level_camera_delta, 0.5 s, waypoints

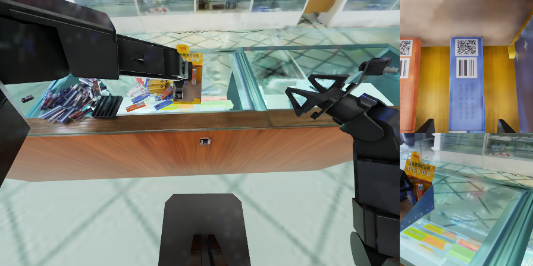R 286 241 293, -53 8 84, 85 0 53, 99. L -77 363 520, 3 64 77, -100 -1 5, 42. Base. Camera 438, 0 87 50, 100 0 0

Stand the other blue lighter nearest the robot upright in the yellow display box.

R500500500500500500499 L485456424488461481501 B500500500
